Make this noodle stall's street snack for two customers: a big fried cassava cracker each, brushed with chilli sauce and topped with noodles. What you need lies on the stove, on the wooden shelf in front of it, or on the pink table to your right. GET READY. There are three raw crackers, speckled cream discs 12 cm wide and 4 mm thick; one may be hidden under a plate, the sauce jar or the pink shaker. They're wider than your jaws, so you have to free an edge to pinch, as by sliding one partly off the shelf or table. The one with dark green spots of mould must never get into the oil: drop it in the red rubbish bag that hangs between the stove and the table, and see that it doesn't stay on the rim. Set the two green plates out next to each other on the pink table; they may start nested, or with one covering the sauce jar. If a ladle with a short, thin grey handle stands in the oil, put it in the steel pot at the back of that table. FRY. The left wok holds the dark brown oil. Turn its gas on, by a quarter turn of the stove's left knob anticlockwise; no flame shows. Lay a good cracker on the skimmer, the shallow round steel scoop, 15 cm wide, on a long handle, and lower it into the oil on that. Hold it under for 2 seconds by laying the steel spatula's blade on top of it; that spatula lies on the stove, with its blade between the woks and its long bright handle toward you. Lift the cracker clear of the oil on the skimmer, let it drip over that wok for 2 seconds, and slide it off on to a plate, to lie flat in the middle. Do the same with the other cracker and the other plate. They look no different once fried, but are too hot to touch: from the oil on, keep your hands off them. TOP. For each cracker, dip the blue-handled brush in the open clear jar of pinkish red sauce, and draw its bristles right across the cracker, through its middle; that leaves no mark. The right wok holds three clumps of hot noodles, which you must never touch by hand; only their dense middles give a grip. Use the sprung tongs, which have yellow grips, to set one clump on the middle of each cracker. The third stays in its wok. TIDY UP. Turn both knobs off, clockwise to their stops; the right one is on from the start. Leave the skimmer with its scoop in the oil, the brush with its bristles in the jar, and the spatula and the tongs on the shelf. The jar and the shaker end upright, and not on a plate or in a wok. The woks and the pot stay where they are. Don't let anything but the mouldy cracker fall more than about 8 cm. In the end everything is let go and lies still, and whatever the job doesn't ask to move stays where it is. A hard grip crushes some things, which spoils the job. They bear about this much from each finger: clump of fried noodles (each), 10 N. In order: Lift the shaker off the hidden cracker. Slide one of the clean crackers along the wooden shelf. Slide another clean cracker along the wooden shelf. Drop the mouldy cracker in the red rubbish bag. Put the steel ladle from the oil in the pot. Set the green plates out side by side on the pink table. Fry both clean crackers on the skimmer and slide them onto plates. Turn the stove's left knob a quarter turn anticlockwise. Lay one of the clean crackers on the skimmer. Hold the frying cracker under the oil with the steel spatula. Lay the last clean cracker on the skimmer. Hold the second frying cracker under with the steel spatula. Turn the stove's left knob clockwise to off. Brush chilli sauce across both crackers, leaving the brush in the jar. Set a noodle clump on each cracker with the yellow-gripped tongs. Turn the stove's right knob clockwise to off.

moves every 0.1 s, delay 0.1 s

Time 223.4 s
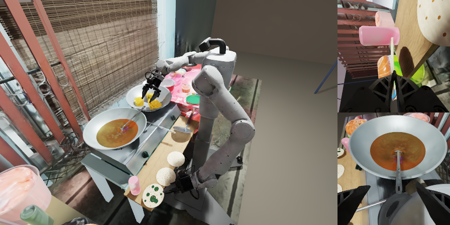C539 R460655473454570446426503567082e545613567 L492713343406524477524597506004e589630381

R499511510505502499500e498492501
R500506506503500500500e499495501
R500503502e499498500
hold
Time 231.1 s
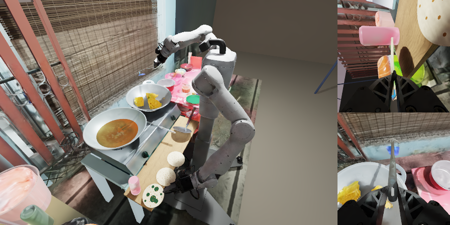C539 R469631561451579536563504577016e567570580 L492713343406524477524597506004e589630381

R510573579497538495490e479526499
R522577582500539495490e479529498
R533573580504537495490e481530497
R541565574507533495490e485529496
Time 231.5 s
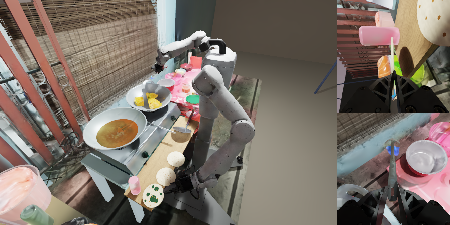C539 R473659593479582553594503534016e560580579 L492713343406524477524597506004e589630381

R542551562509527496490e488526496
R537537547509520497490e491520497
R523521528506512498490e494513497
R509509511502504498490e497506498
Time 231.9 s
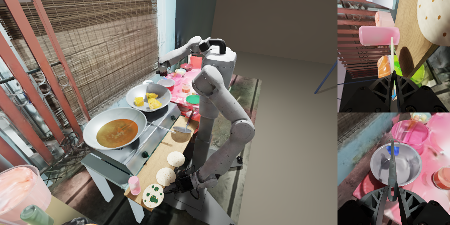C539 R488677616503576565600497499016e555589578 L492713343406524477524597506004e589630381

R502502503
hold
hold
hold
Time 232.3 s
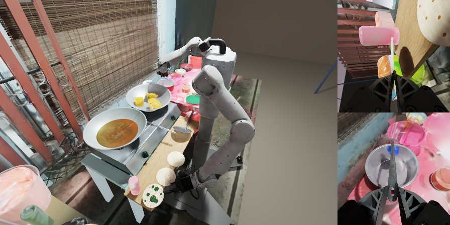C539 R489678617505576565600496497016e555590578 L492713343406524477524597506004e589630381

R500506500
R500512500
R500516500
R500515500
R500512500
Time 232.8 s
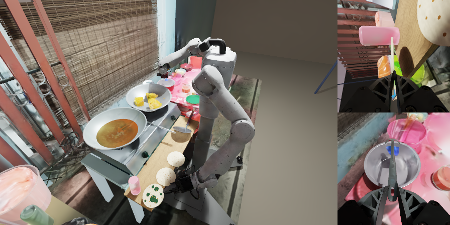C539 R489683617505575565600496497016e554593577 L492713343406524477524597506004e589630381

R500513499
R500514499
R500516499
R500515500
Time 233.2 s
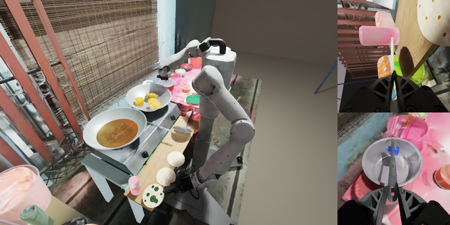C539 R489688617505575566600496497016e552596576 L492713343406524477524597506004e589630381

R500515500
R500510499
R500510499
R499513500
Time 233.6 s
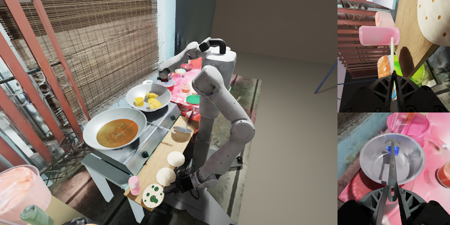C539 R489693617505575566600496497016e551599575 L492713343406524477524597506004e589630381

R500516499
R501516499
R500515499
R500510500
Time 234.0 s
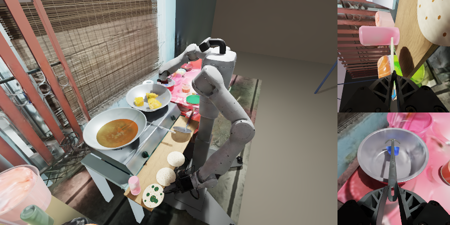C539 R489699617505575565600496497016e550602573 L492713343406524477524597506004e589630381

R500510500
R500512500
R500514499
R500510499
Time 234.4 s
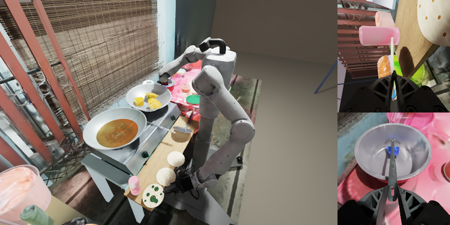C539 R489703618505575566600496497016e549605572 L492713343406524477524597506004e589630381

R500507499
R500507499
R499505499500501501520
R500502499500501500520
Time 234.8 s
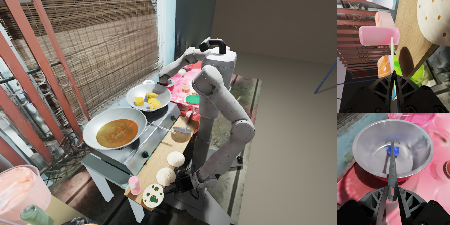C539 R489706618505575566600496497017e548607571 L492713343406524477524597506004e589630381

R499500499500500500516
hold
hold
hold
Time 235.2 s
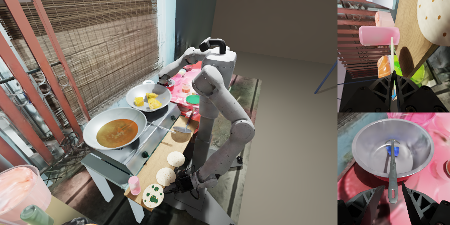C539 R489706617505575566600496496035e548607571 L492713343406524477524597506004e589630381

hold
R500496496
R500491492
R499488492
R499491495
R500491495
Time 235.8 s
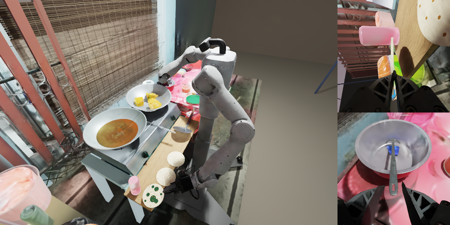C539 R489703614505576565600496497035e548605572 L492713343406524477524597506004e589630381

R501489494
R499488492
R499491495
R500496499
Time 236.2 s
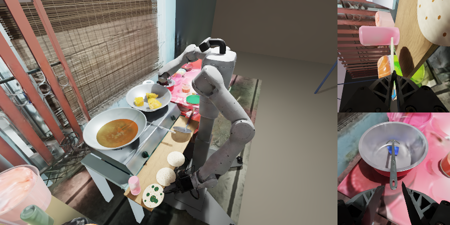C539 R489699611505576565600496497035e548603572 L492713343406524477524597506004e589630381

R502499502
R502500502
R501499502
hold
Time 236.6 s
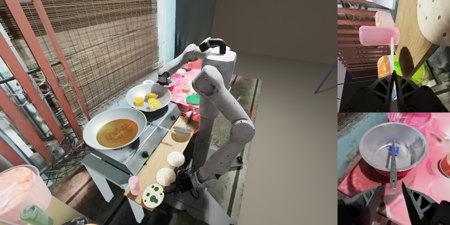C539 R489699611505576565600496497035e548602573 L492713343406524477524597506004e589630381

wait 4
R503497504e502497502
R510487514502500500500e508489507
R520475526504500500500e517479513
R532466534505501499500e526470517
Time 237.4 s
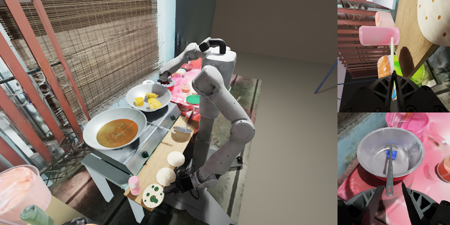C539 R492695615506574567600496496035e552598575 L492713343406524477524597506004e589630381

R545463536504502499500e536465519
R558465531503504499500e546464518
R567472520500505499500e554467516
R570483504495505499500e559473511
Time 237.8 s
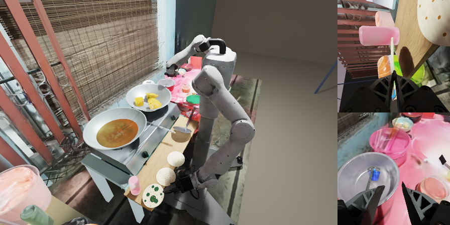C539 R512682629510570570599495491035e567586582 L492713343406524477524597506004e589630381

R567494486491505501500e562482507
R557505468489504503500e560492502
R544513455487503505500e554501499
R530516447486502506500e546507496
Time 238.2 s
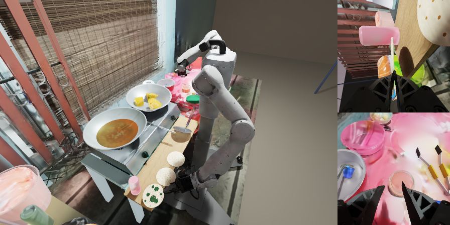C539 R538681623513579560599495485035e590580585 L492713343406524477524597506004e589630381

R517514448486501506500e537511496
R507510456489500505500e526511496
R502506472493499503500e514507497
R500502488497499502500e505503499
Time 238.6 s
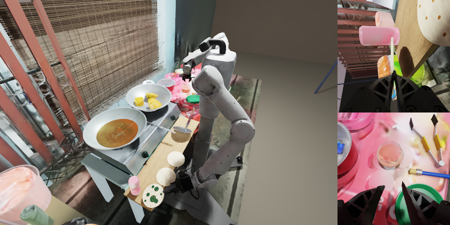C539 R546686604509588546599499484035e604583584 L492713343406524477524597506004e589630381

R499500497
hold
hold
hold
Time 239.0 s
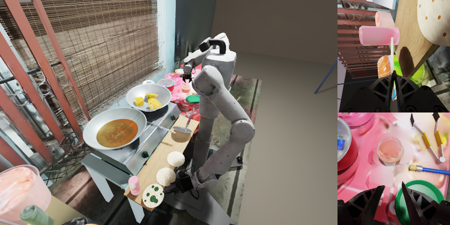C539 R546686603507589545599500485035e606584584 L492713343406524477524597506004e589630381

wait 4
R501505496499500500500e499502500
R503516486494498501500e507511499
R508528475487496502500e520524495
R515537467483496503500e533534489
R524539465481498503500e542536481
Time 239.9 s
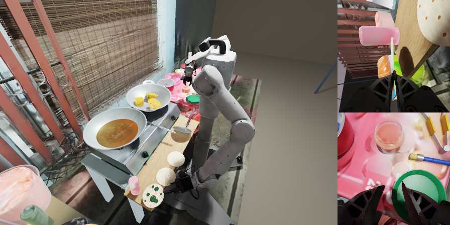C539 R547694595503594533599500489035e612589582 L492713343406524477524597506004e589630381

R538536469481501503500e549530472
R547529476484502504500e554522464
R558522483487504503500e554511458
R564514489490505501500e548501456
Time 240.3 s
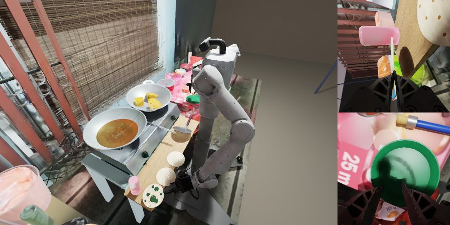C539 R563708583498600508599503490035e631601571 L492713343406524477524597506004e589630381

R563506496494505499500e539494459
R553501499497504498500e529490467
R534499501499503499500e516492480
R515499502e507496491
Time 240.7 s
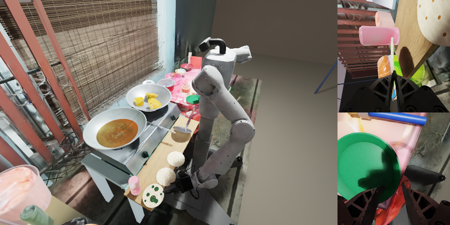C539 R584710580498600499599501485035e646600557 L492713343406524477524597506004e589630381

R505499502
R502500502
R501500501
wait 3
R501506501500500500493
R501512501500500500493
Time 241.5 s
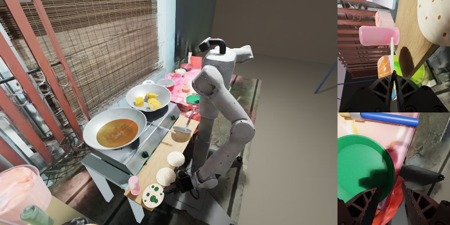C539 R587710581498600499599502484033e647599555 L492713343406524477524597506004e589630381

R501515501
R501513500
R501513500
R500514500
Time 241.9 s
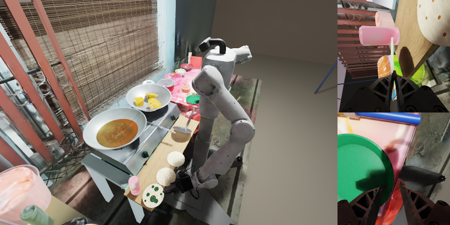C539 R587716581498600499599502484028e645600557 L492713343406524477524597506004e589630381

R500515500
R500515500
R500510500
R499509500
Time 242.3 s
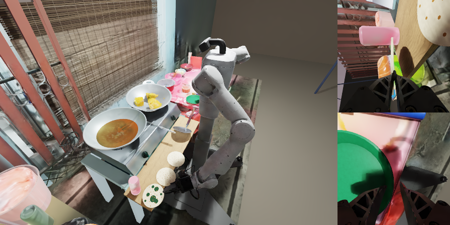C539 R587721581498600499599501484028e643601560 L492713343406524477524597506004e589630381

R499510501
R500509500
R500507500
R499504500500500500472
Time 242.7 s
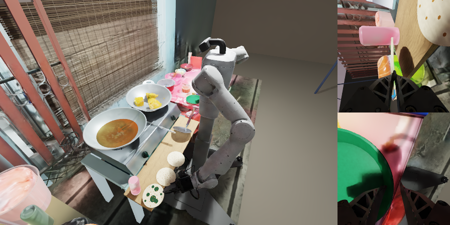C539 R587725581498600499599501484028e641602562 L492713343406524477524597506004e589630381

R499501501500500500472
R502501499500500500486
R502501499500500500486
R502501499500500500486
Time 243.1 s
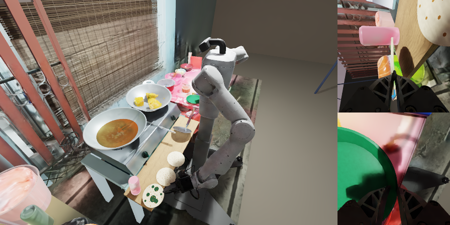C539 R587725581498600499599502484015e641602562 L492713343406524477524597506004e589630381

R502495499
R502489499
R500489500
R499491500500500504490
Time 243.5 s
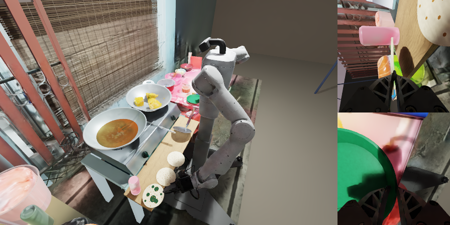C539 R587722581498600499599502484014e643602560 L492713343406524477524597506004e589630381

R499491500501500508490
R500491500502500513490
R500491500503500516490
R502491499503501516491
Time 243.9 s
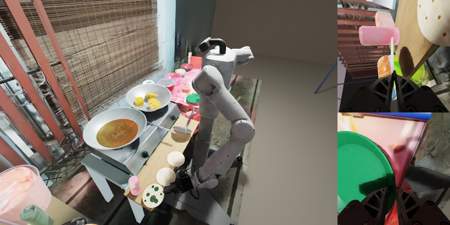C539 R586719581483599501597517485009e649600552 L492713343406524477524597506004e589630381

R501491499503501517493
R501491500503501517494
R502491501503501516495
R501491501503501516495
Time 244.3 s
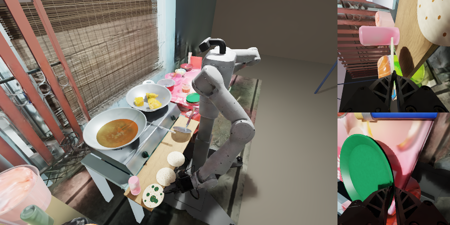C539 R585715581459591505590542486006e655599540 L492713343406524477524597506004e589630381

R501491501502501517496
R501493500502501515496
R501494501502501513496
R499497500501500507496
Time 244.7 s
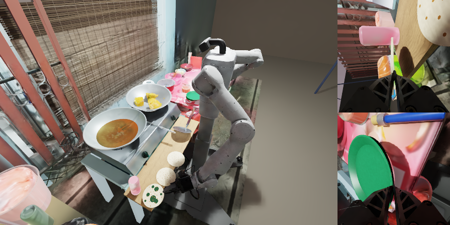C539 R586711581439579509578561487006e657599533 L492713343406524477524597506004e589630381

hold
hold
hold
hold
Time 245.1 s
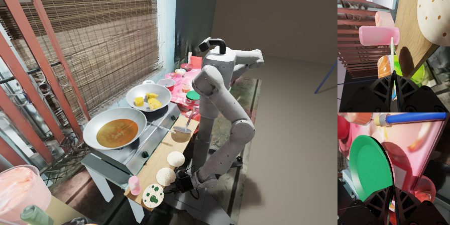C539 R586711581437577509576564487005e657600532 L492713343406524477524597506004e589630381

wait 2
R499506499
R499512499
R500515500499500499496
R500513500
R500512500
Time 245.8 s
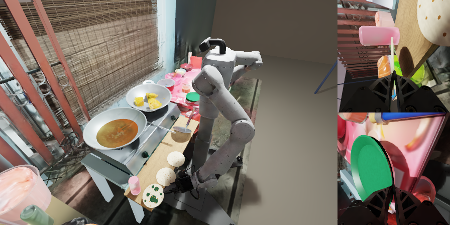C539 R585715581437577509576564487005e657603533 L492713343406524477524597506004e589630381

R500508500
R500507501
R500509501499500500496
R500510500
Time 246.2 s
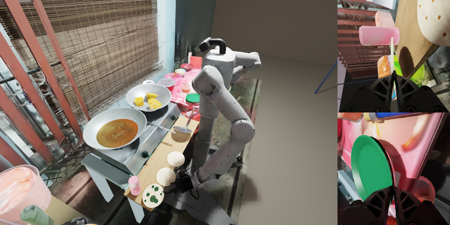C539 R585719581437577508576564487005e656606534 L492713343406524477524597506004e589630381

R500508500
R502508499
R502508499
R502506499
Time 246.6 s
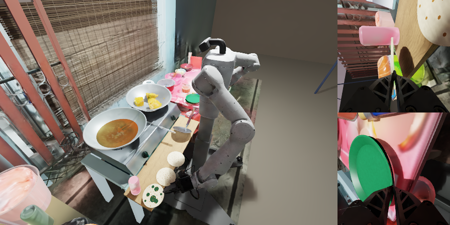C539 R585722581436577508576564486005e655608535 L492713343406524477524597506004e589630381

R502505500
R502506500
R502506500
R502504499499500499514
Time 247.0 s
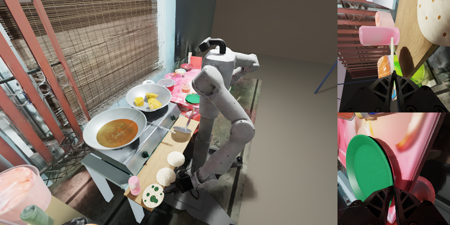C539 R585723581436577508575564486005e654609536 L492713343406524477524597506004e589630381

R503503499499500499510
R503503499500500499506
R502502499
R502501499
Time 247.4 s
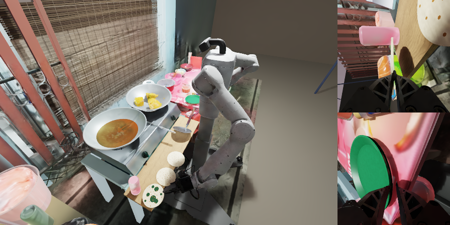C539 R585724581437577508576564486015e654610536 L492713343406524477524597506004e589630381

hold
R502500499499500494500
R502500499498500488500
R500497501498499485500
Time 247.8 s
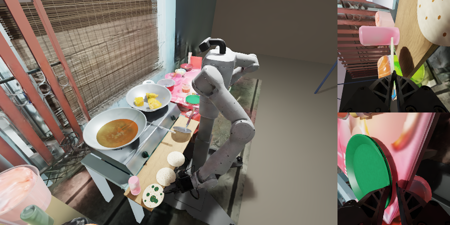C539 R585724581442581507580559485015e654609537 L492713343406524477524597506004e589630381

R500497501498499483500
R500496501498499482505
R499496501498499483505
R498496501498499483500
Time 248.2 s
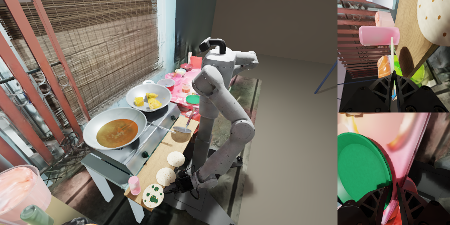C539 R587724581464593504592536484018e653605543 L492713343406524477524597506004e589630381

R497496502498499483500
R495497502498499484500
R494498502497499484500
R495499501498499490500
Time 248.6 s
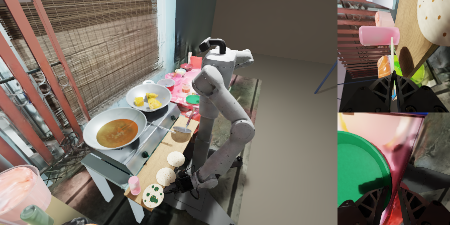C539 R587723581490599500598510483019e647605552 L492713343406524477524597506004e589630381

R495499502499499491505
R499501500498500487505
R495499503499499490500
R496499502498499489500
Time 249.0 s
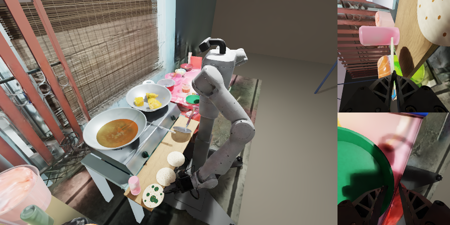C539 R586723581506600497598494484024e639606562 L492713343406524477524597506004e589630381

R498500501498500487500
R496499504499499490500
R498500503498499489500
R498500502498500487500
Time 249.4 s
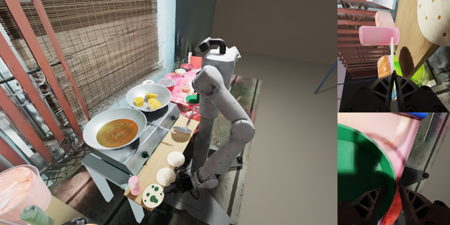C539 R586723580523597494596477485024e629606571 L492713343406524477524597506004e589630381

R495499505500500493500
R493500502
hold
hold
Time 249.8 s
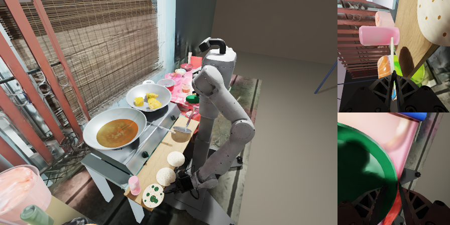C539 R585723581531595493594468485024e624609574 L492713343406524477524597506004e589630381

hold
R500502501
R501503501
R501504500
R501505500
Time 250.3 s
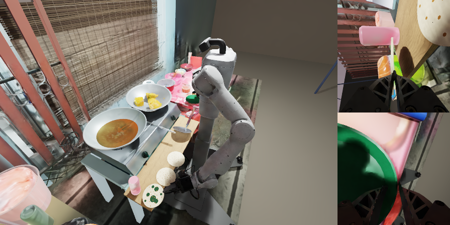C539 R585724581531595493594468485024e624610574 L492713343406524477524597506004e589630381

R500503500
R500501500500500500495
R500500500500500500495e498497502
R500500500500500500494e498497502
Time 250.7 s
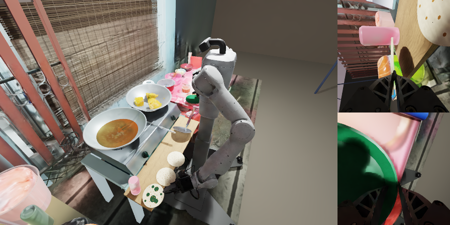C539 R585725581531595493594469485021e624610573 L492713343406524477524597506004e589630381

R500500500500500500494
R500500500500500500494
R500500500500500500495
R500500500500500500495
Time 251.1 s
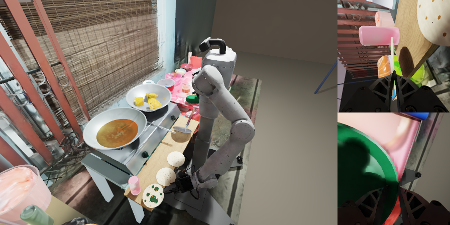C539 R585725581531595493594468485019e623610574 L492713343406524477524597506004e589630381

R499496500500500500507
R499492500
R498490501
R498490501501499500507
R498494501
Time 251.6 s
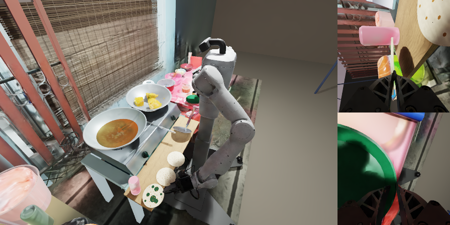C539 R585722581531595493594468485015e623607575 L492713343406524477524597506004e589630381

R500500500
R500500500500500500507
hold
hold
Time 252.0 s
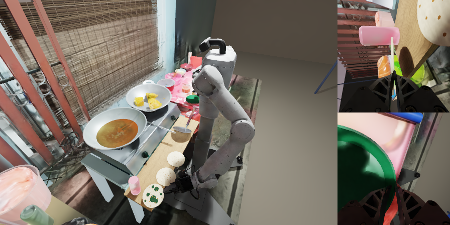C539 R585721581531595494594468485012e623605576 L492713343406524477524597506004e589630381

R499499500500500500507
hold
hold
R499500501500500500507
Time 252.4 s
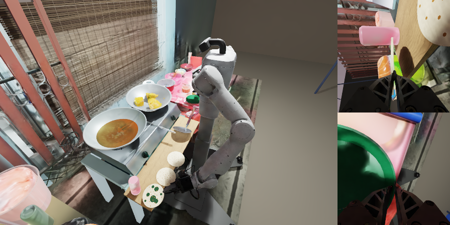C539 R585721581531595494594468485009e623605576 L492713343406524477524597506004e589630381

hold
hold
R501501499500500500507
hold
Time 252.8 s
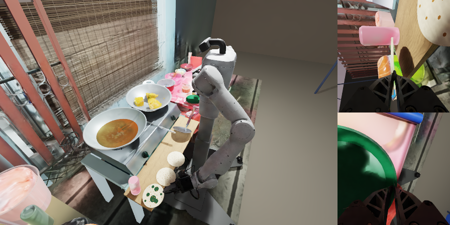C539 R585721581531595494594468485006e622606576 L492713343406524477524597506004e589630381

hold
R500500500500500500507
hold
hold
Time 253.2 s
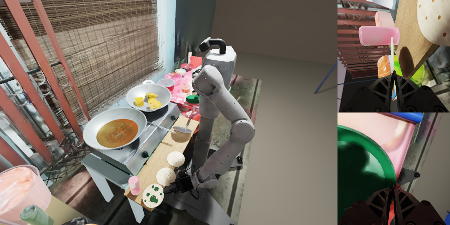C539 R585721581531595494594468485002e623606576 L492713343406524477524597506004e589630381

R500500500500500500507
hold
hold
hold
